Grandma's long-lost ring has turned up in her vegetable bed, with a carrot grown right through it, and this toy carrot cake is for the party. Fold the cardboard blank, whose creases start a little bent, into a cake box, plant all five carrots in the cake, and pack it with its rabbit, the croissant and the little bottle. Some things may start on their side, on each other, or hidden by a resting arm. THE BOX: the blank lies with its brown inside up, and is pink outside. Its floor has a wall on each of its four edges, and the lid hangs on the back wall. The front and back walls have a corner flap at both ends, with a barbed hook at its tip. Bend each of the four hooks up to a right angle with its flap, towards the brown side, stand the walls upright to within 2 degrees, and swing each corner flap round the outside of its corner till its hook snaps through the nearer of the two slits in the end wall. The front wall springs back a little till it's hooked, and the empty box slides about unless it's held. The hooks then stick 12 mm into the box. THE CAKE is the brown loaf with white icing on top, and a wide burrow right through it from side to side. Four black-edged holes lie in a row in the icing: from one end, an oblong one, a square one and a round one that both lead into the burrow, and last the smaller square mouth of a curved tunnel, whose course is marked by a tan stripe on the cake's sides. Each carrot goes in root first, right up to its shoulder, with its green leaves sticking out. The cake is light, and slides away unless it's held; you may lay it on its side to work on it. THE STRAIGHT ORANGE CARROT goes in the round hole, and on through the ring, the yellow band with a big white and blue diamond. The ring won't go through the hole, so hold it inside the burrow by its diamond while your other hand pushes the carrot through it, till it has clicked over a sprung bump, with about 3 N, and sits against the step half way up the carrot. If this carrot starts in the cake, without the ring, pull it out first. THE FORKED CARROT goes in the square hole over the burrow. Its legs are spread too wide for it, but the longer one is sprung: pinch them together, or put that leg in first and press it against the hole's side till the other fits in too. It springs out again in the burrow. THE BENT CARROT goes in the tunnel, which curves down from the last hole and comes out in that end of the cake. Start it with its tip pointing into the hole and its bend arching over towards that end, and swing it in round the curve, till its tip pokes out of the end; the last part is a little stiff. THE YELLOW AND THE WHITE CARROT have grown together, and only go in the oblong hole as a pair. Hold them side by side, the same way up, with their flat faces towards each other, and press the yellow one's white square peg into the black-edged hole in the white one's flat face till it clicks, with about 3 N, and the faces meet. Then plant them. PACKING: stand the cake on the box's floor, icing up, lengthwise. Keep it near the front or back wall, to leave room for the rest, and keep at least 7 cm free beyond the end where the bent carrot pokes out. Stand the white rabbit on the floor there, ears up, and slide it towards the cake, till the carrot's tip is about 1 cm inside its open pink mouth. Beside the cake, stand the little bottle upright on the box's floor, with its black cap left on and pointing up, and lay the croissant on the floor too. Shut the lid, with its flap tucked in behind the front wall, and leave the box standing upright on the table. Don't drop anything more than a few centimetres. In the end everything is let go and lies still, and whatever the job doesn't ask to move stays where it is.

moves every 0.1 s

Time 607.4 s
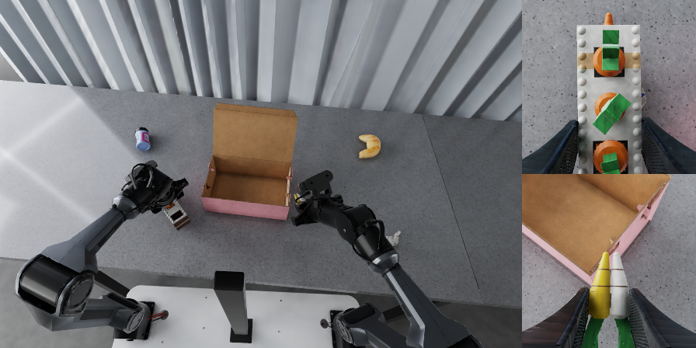C556 R536673344467576556587501549029 L437690352481594528577497564046

R501494506504500500500 L485511508499506512490
R500494505504500501500 L484511508500506513490
R500494506504500501500 L486510507500506512490
R501494506504500500500 L488508506499505510490
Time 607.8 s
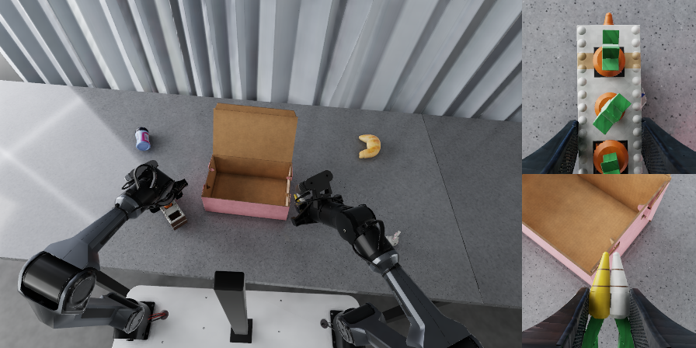C556 R536673343467576556587501550029 L436692353477593529579500562046

R501494506504501500500 L490506505499504508490
R501494506504501500500 L491506504499503507490
R500494506504501501500 L495503503500502504490
R500494506504500500500 L498500501500501502490
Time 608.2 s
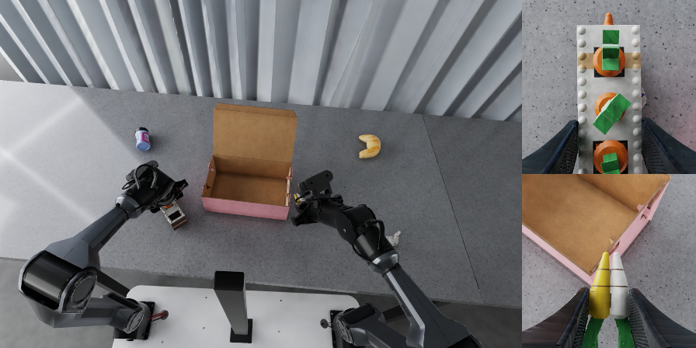C556 R536673344467576556587501549029 L436692353478593528578500562046

R500494506504500500500 L498500501
R500494506504500500500 L496500502500501503490
R500494506504500500500 L493499503501502504490
R500494506504500500500 L492499504501502505490
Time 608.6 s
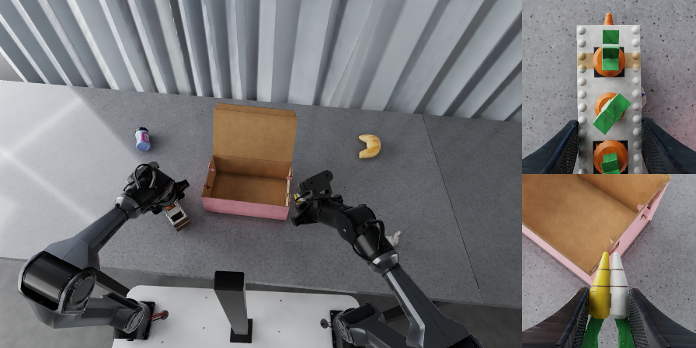C556 R536673344467576556587501549029 L438692352481594527578497563046

R500494505504500500500 L491499504501502506490
R500494505504500501500 L491500504501502506490
R500495504503500501500 L491500504501502506490
R500496503 L491500504501502506490
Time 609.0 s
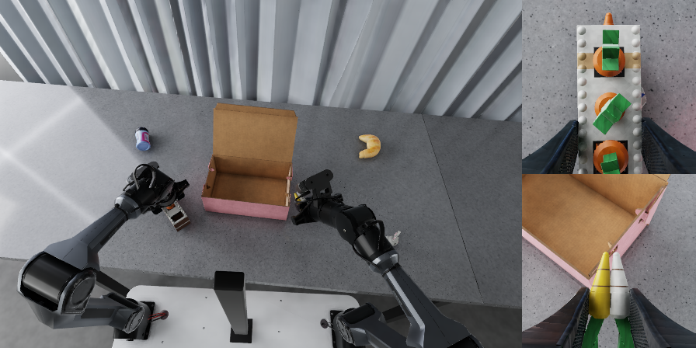C556 R536672344467575557587500549029 L438692352481594527578497563046

R501496503 L491500504501502506490
R501496503 L491500504501502506490
R501496503 L492500504500502505490
R501496503 L494500503500502504490
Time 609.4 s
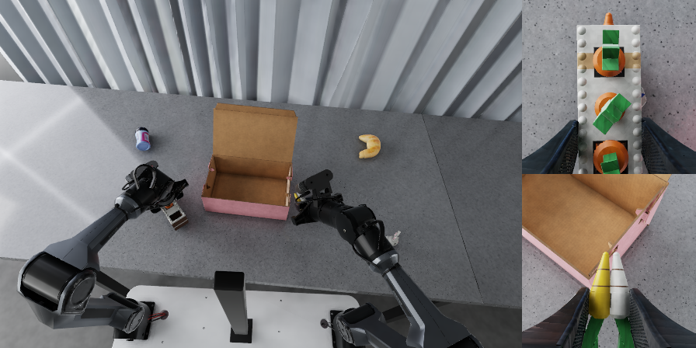C556 R536672344467575557587500550029 L436691353479593529578499562046

R501496503 L496501501500501503490
R500497502 L497501501
R500497501 L497502501
R500498501 L498502501
